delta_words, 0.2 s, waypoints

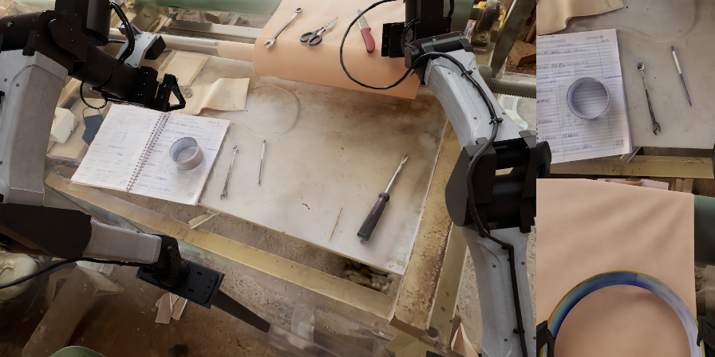R 224 506 665, 15 47 87, 99 -1 -17, 84. L -309 403 471, 16 90 41, 92 1 -38, 98. Camera 700, -18 83 53, 98 21 0

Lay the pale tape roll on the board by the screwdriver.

R left 25 up 54 near 61 tipaway 3 cw 10 close 41
